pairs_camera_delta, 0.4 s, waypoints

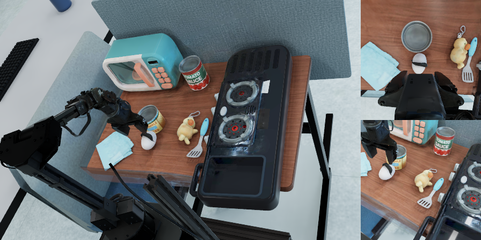R -120 23 968, 47 47 75, 87 -10 -48, 51. Camera 743, -40 -59 -71

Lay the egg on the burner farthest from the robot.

position x=+10 y=-1 z=+17 rotation rx=-3.8 ry=-0.2 rz=+8.4
